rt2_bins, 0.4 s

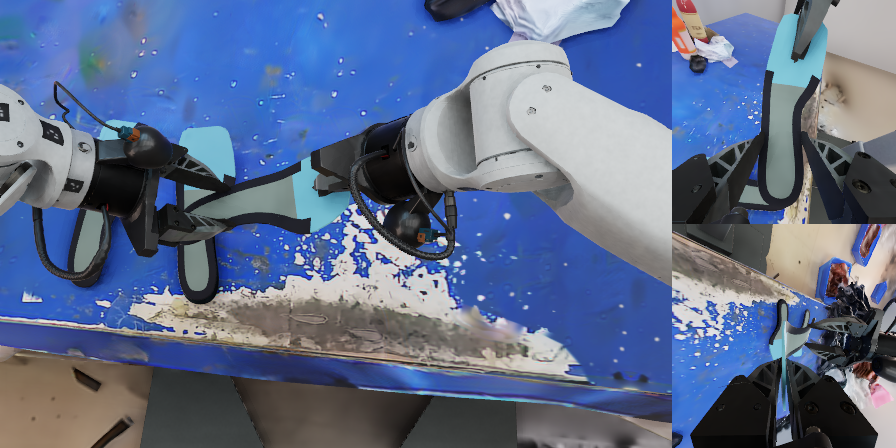R 370 23 246, 6 62 -78, -21 78 60, 4. L 360 128 201, 7 -74 -67, -95 -25 17, 49. Camera 110 -10 927, 31 2 -95, 6 -100 0

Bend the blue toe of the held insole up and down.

0 128 131 126 98 125 127 255 128 126 131 158 131 129 240
